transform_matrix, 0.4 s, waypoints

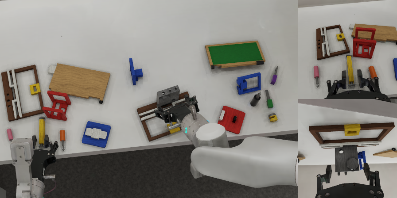R 580 -21 78, 67 17 -72, -25 97 0, 69. L 536 327 34, 90 -5 -42, -5 -100 0, 24. Camera 193 89 1060, 38 -5 -92, -12 -99 0
right matrix: -0.698 -0.247 0.672 0.580 -0.177 0.969 0.172 -0.021 -0.694 0.002 -0.720 0.078; gripper: 0.069
left matrix: 0.424 -0.053 0.904 0.536 -0.022 -0.999 -0.048 0.327 0.905 0.001 -0.425 0.034; gripper: 0.024

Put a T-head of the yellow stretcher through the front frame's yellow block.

right matrix: -0.698 -0.248 0.672 0.580 -0.178 0.969 0.172 -0.021 -0.694 0.001 -0.720 0.078
left matrix: 0.416 -0.011 0.909 0.566 -0.006 -1.000 -0.010 0.329 0.909 -0.002 -0.416 0.021
